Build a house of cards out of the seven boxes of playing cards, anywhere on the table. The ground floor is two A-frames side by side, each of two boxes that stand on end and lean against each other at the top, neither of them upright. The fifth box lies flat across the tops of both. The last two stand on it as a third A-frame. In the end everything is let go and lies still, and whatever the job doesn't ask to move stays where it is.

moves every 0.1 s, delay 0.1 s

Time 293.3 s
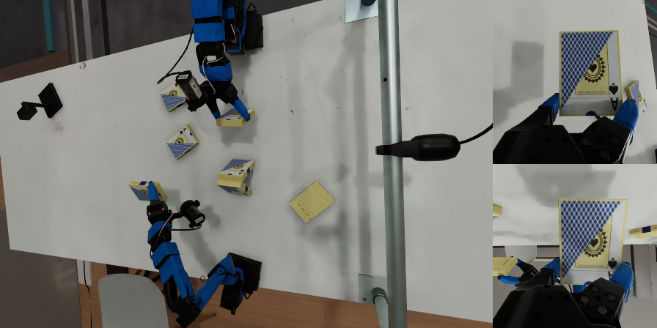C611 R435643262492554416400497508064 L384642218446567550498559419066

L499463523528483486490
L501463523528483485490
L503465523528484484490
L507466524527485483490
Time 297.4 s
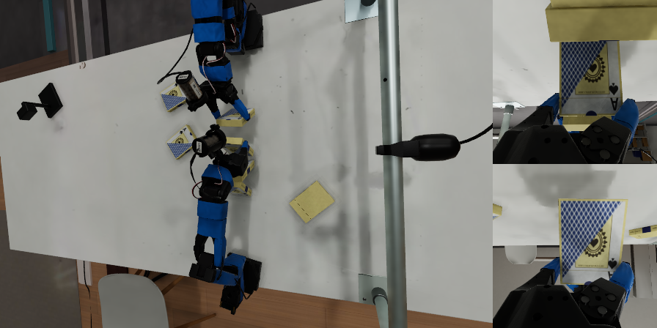C611 R435643262492554416400497508064 L443641253506579561599503487066

hold
hold
L499502500
hold
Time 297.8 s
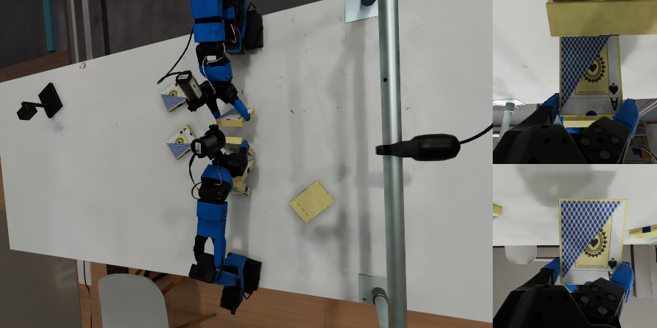C611 R435643262492554416400497508064 L443640254506578562599504487066

R500501499 L499503500
R500502498 L498504500
R498506496 L496507499498500501490
R498509494 L495508500
R497511493502501500490 L493511500498500502490
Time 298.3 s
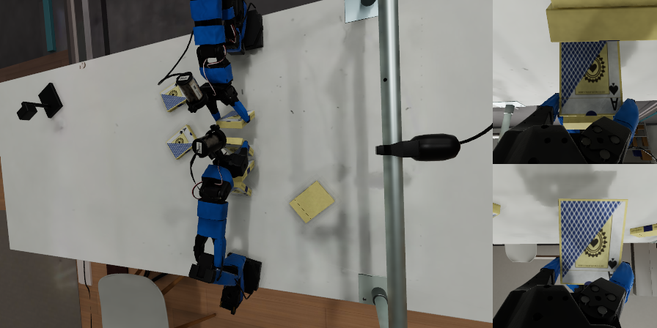C611 R434644260491552415400497508064 L443641253506579562599503487066

R497512493 L493512499498500502490
R498506495 L494508499
R498504495 L494506500
R498505494 L494507500499499501490
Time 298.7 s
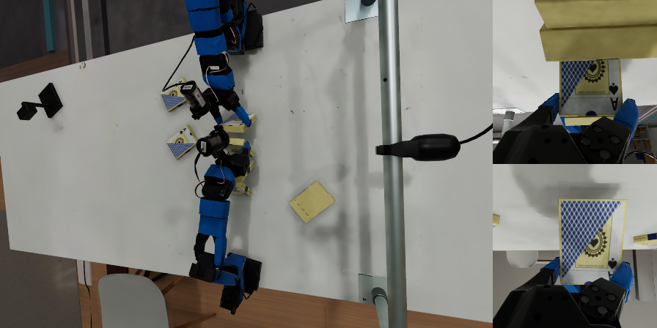C611 R434648259490554417400497509064 L443645253505580560599505485066

R498505495 L493507500
R498506496500500501490 L494507499
R498504495 L496506500
R499503496 L496504500
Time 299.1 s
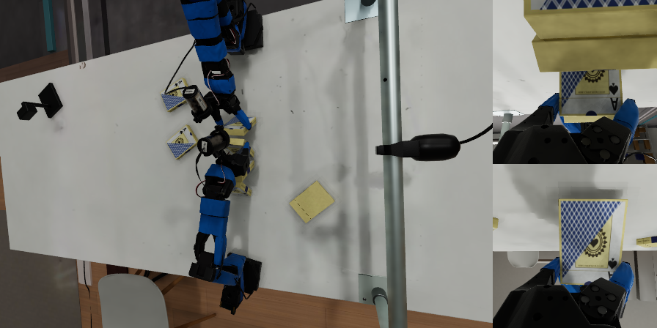C611 R433651257490554417401496510064 L442646253505580560599505486066

R500503497 L496504500
R500502497 L496506500
R500502498 L496504500
R499501498 L496504500
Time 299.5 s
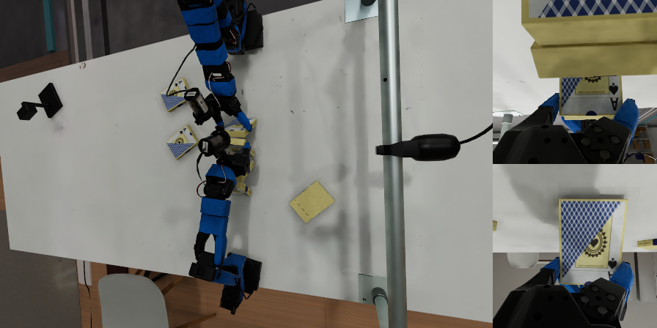C611 R433652256490554417401496510064 L442647253505580560599505486066

L496503500
L496503500
L496503500
L496503500
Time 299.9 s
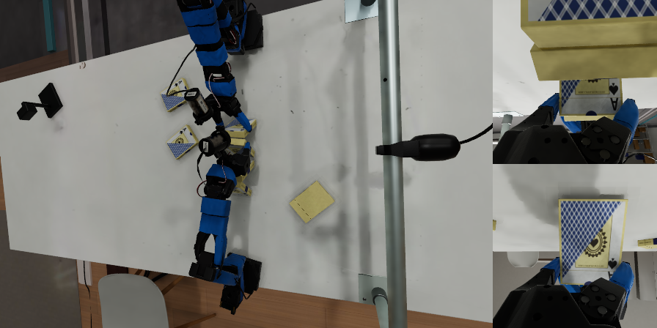C611 R433652256490554416401496510064 L442647253505580560599505486066

L496502500
L497502500
L498502499
L499502499
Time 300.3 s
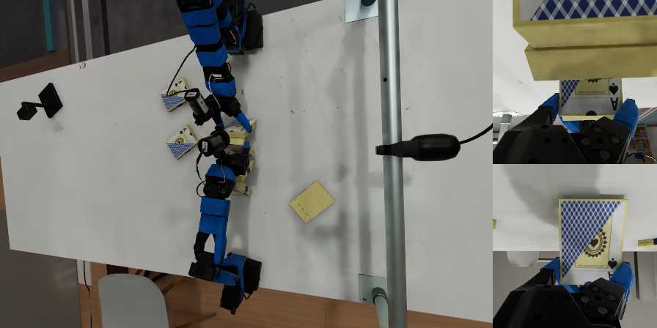C611 R433652256490554416401496510064 L442647253504580560599505486066

hold
hold
hold
hold
L500500500499500500514
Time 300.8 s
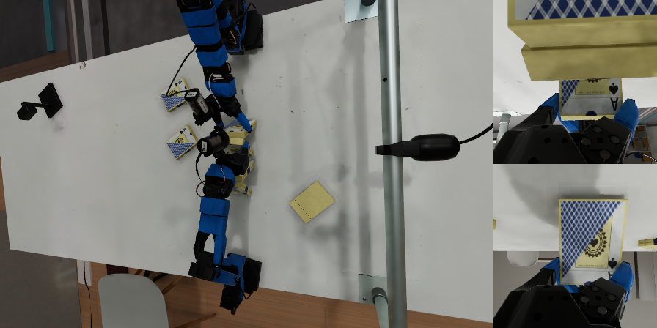C611 R433652256490554416401496510064 L441647253504579561599505486066

L500499501500500500511
L500500500500500500509
hold
hold
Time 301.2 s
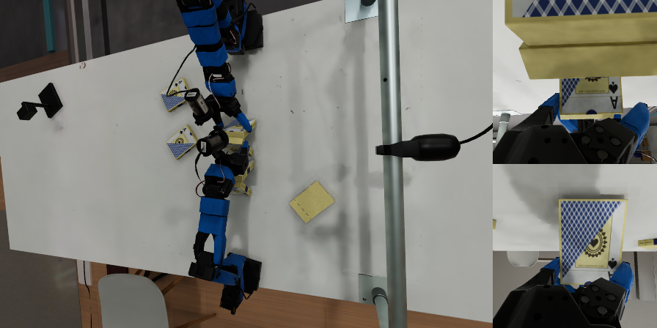C611 R433652256490554416401496510064 L441647253504579561599505486075

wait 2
L502499500500501500510
L503499500500501500510
L505500500500502500507
L507500500
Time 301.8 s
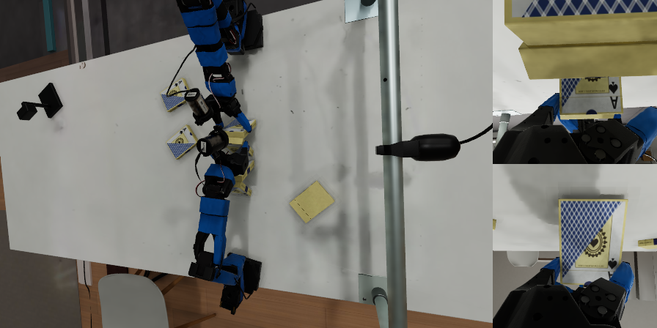C611 R433652256490554416401496510064 L441647253504579561599506486084

L507499500
L507500500500502500500
R501500500500500499514 L506500499
R500500500500500500513 L505500499
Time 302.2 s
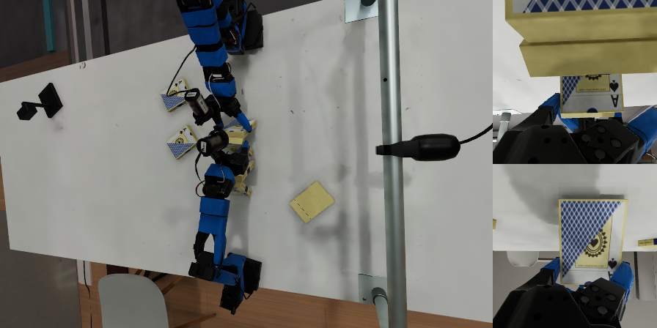C611 R433652256490554416401496510064 L441647253504579561599506486084

R500500500500500500512 L504501499
R501502501 L504501499
R500502501 L504501499
L503501500
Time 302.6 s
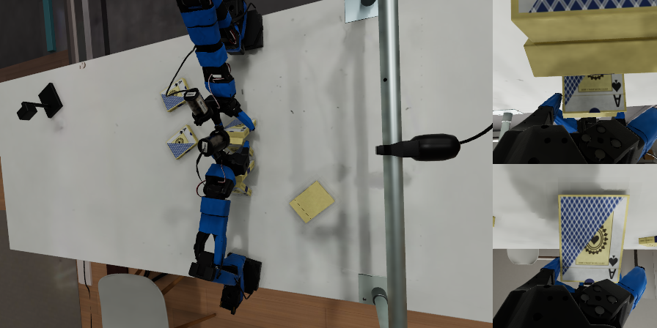C611 R433651255489552415401496510076 L442647253505579561599506485084

hold
R499501501501501500509
R498501501501501500509
R496500500500502500506
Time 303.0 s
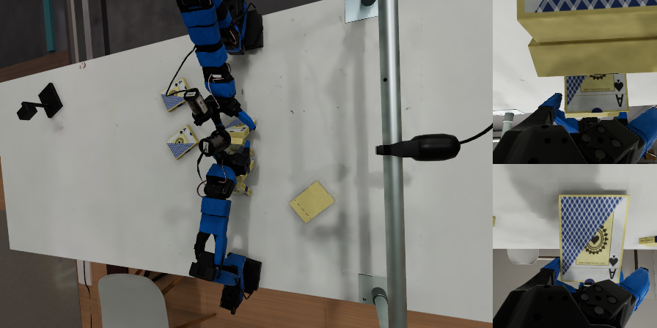C611 R432651255489552415401496510081 L442647253505579561599506485084

R495501501501502500500
R495500501500502500500
R497500501
R499499502500501500500 L500497499
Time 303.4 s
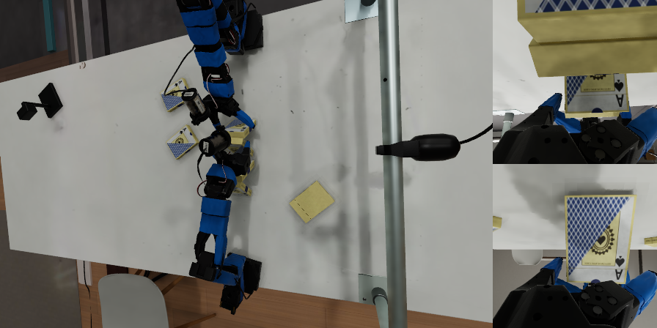C611 R431651255487553416401496513084 L442647253505579561599506485084

R500497503 L500494499
R500492507 L500487499
R501491511 L501481499
R500488512 L501475499
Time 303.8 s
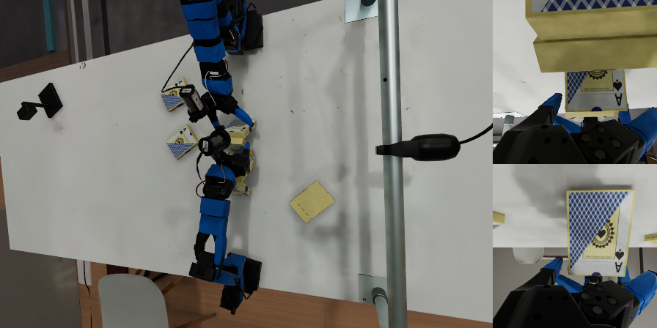C611 R431649257486552416401496513084 L442645252505581559599505484084

R499487513500502500500 L501474499
R492488512501505499500 L503475499504501500500
R485490510502509499500 L508477499505503500500
R473492510502515499500 L519484498503507500500
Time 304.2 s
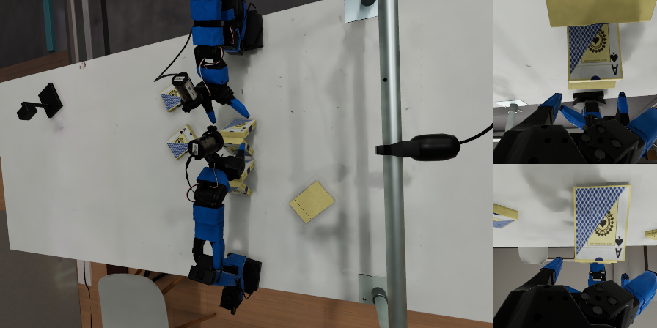C611 R429645263483555418402496518084 L444636252506579561598506483084

R466492509502518499500 L529489497503510499500
R461492509503520499500 L538495492502513500500
R460490508503520499500 L541498489500514500500
R458490509503521498500 L541503484497514501500
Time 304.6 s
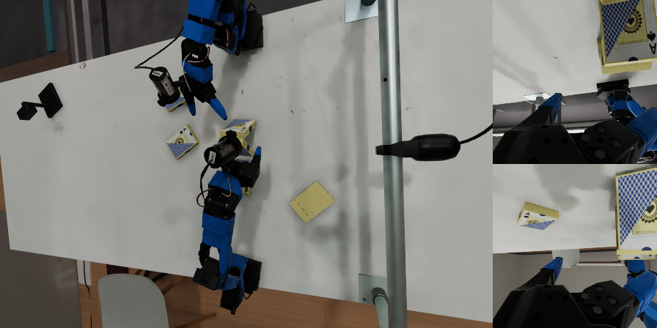C611 R414641266463557427409496542084 L457632250516577562595506468084

R457488509503520498500 L538509481494514502500
R457490513503520498500 L534514476490513504500
R459493516504520497500 L531519473487512505500
R464504520506518494500 L528521471486512507500
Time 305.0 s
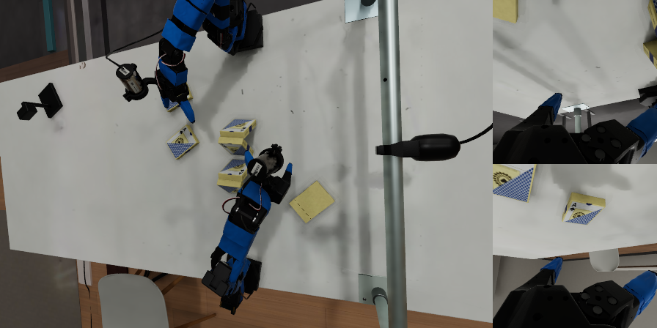C611 R397637271446561442425496566084 L473636241525584549585505448084

R469512523508517491500 L527518471488512507500
R476523526509516488500 L525519470488512507500
R479528526509515487500 L522519469488511508500
R482531526509514486500 L519518469489511509500
